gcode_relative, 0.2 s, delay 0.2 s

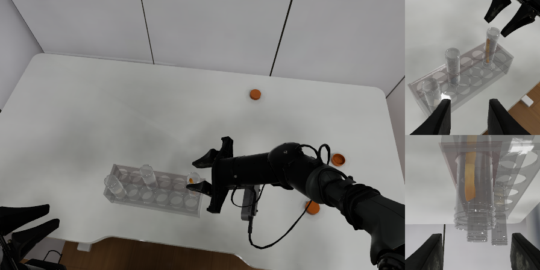R 255 -4 142, 7 76 -64, -100 8 -1, 49. L 100 218 273, 64 -57 -51, -65 -76 2, 25. Camera 19 -49 749, 49 6 -87, 13 -99 0

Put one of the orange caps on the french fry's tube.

T1 G91 G1 X0.2 Y-6.2 Z6.6 A-0.3 B-0.2 C0.1 S51.6
T2 G91 G1 X0.0 Y0.0 Z0.0 A0.0 B0.0 C0.0 S26.3
